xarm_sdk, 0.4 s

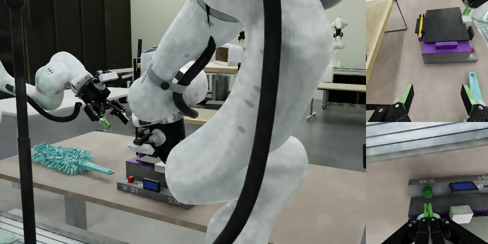R 251 -144 88, 26 -2 -97, 8 100 0, 0. L 415 179 148, -5 -78 -62, -100 7 0, 86. Camera -639 -652 458, 85 47 -22, 49 -87 0
right.set_servo_cartesian([250.6, -144.4, 87.7, -180.0, 15.0, 175.6])
right.set_gripper_position(0)
left.set_servo_cartesian([415.1, 179.0, 148.3, 179.6, -51.9, -93.4])
left.set_gripper_position(845)

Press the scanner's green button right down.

right.set_servo_cartesian([253.9, -144.1, 62.9, -180.0, 15.0, 175.5])
left.set_servo_cartesian([415.0, 178.8, 148.3, 179.6, -52.0, -93.4])
left.set_gripper_position(847)
